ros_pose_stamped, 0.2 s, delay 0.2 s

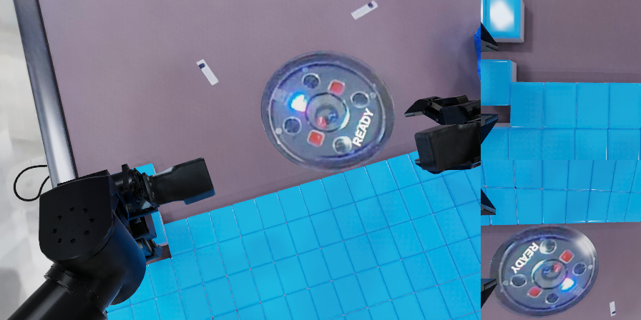R 407 -275 100, 37 34 -86, 92 0 39, 65. L 388 152 40, 1 -12 -99, -100 -5 0, 66. Camera 158 64 925, 32 -8 -94, -25 -97 0
right_pose: {position: {x: 0.4071, y: -0.2748, z: 0.0999}, orientation: {x: 0.658, y: 0.706, z: 0.261, w: 0.019}}
right_gripper: {position: 0.0652}
left_pose: {position: {x: 0.3876, y: 0.1521, z: 0.0400}, orientation: {x: 0.722, y: -0.689, z: 0.043, w: 0.039}}
left_gripper: {position: 0.0659}

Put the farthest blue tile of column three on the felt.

right_pose: {position: {x: 0.4073, y: -0.2748, z: 0.0998}, orientation: {x: 0.658, y: 0.706, z: 0.261, w: 0.019}}
right_gripper: {position: 0.0658}
left_pose: {position: {x: 0.3861, y: 0.1496, z: 0.0394}, orientation: {x: 0.721, y: -0.691, z: 0.044, w: 0.041}}
left_gripper: {position: 0.0661}
